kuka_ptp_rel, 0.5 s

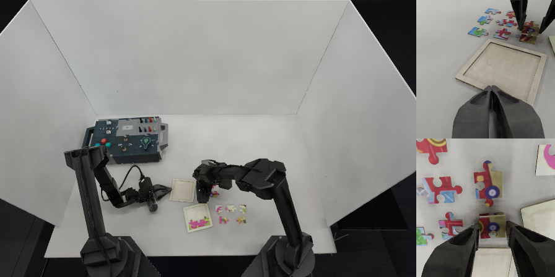R joints 45 33 17 -1 41 139, 278 -6 27, -2 -1 -100, -100 5 2, 27. L joints 10 49 48 75 -70 7, 298 147 13, 36 -86 -37, -92 -38 -1, 0. Camera -109 -4 1018, 56 -2 -83, -2 -100 2

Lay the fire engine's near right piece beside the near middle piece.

R: PTP_REL {A1 -6.43, A2 -4.42, A3 9.26, A4 -0.26, A5 -4.73, A6 -7.81}
R: GRIP(19.9)
L: PTP_REL {A1 -0.15, A2 0.00, A3 0.02, A4 -0.15, A5 -0.02, A6 0.01}
